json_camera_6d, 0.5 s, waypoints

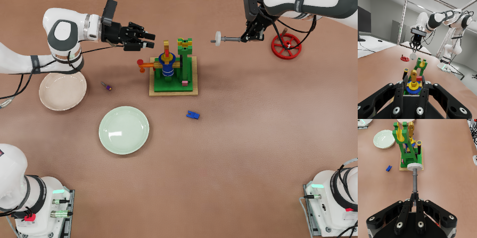R 243 -298 985, -34 35 87, -2 -93 37, 12. L -98 -281 966, 97 16 18, -2 79 -61, 45. Camera 1039, -2 -33 -94
{"right": {"position": [0.243, -0.298, 0.985], "rotation": [-0.941, -0.104, -0.323, -0.024, -0.930, 0.367], "gripper": 0.012}, "left": {"position": [-0.098, -0.281, 0.966], "rotation": [0.242, -0.592, -0.769, -0.017, 0.790, -0.613], "gripper": 0.045}}

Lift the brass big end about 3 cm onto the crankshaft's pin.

{"right": {"position": [0.133, -0.292, 0.868], "rotation": [-0.963, -0.061, -0.264, -0.020, -0.956, 0.293], "gripper": 0.000}, "left": {"position": [-0.097, -0.285, 0.973], "rotation": [0.242, -0.596, -0.766, 0.005, 0.790, -0.613], "gripper": 0.045}}
